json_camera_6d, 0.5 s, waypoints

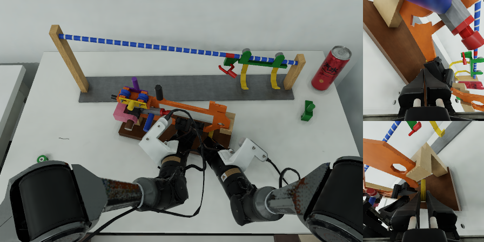R 76 60 717, -27 -51 82, 70 47 53, 10. L -5 39 730, 10 -48 87, 60 -67 -44, 0. Camera 705, -1 -50 -87
{"right": {"position": [0.076, 0.060, 0.717], "rotation": [0.656, -0.718, -0.233, 0.705, 0.474, 0.528], "gripper": 0.010}, "left": {"position": [-0.005, 0.039, 0.730], "rotation": [-0.792, -0.568, -0.223, 0.602, -0.667, -0.439], "gripper": 0.000}}

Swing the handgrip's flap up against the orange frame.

{"right": {"position": [0.074, 0.060, 0.717], "rotation": [0.650, -0.723, -0.235, 0.708, 0.463, 0.533], "gripper": 0.000}, "left": {"position": [-0.016, 0.065, 0.706], "rotation": [-0.792, -0.568, -0.223, 0.602, -0.667, -0.439], "gripper": 0.000}}
